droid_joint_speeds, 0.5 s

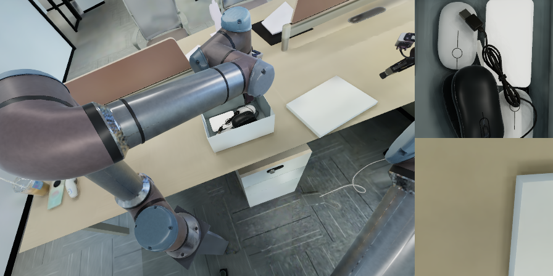R joints 81 -31 40 -102 -61 -61, 896 -173 356, 13 47 -87, -81 56 18, 0. L joints 72 -83 103 -113 -84 27, 561 271 454, 9 7 -99, 70 71 11, 87. Camera 88 -1 1012, 35 45 -82, 49 -84 -25

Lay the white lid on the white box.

[0.00, 0.00, 0.00, 0.00, 0.00, 0.00, 1.00, -0.26, 0.46, -0.34, -0.10, -0.12, -0.47, 0.00]
